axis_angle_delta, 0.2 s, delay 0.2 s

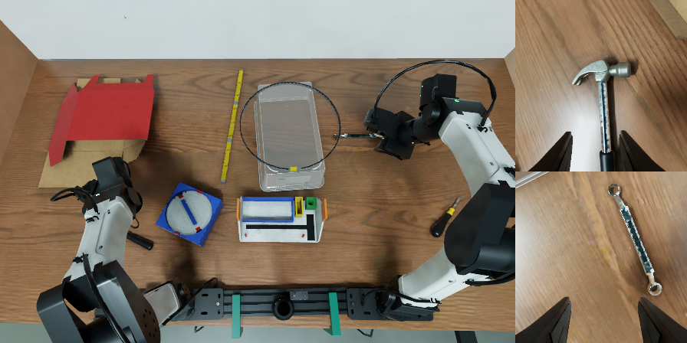R 395 -261 112, 27 25 -93, 90 -42 15, 46. L 198 441 79, -2 59 -81, 83 -44 -34, 33. Camera 32 53 820, 37 2 -93, 0 -100 -2

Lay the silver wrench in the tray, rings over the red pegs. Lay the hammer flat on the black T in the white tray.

right position: 7.6 -0.1 -1.9; rotation: 0.23 0.26 0.94 26.6; gripper: 3.5
left position: -0.2 0.8 0.3; rotation: 0.66 -0.10 0.75 2.9; gripper: 3.2
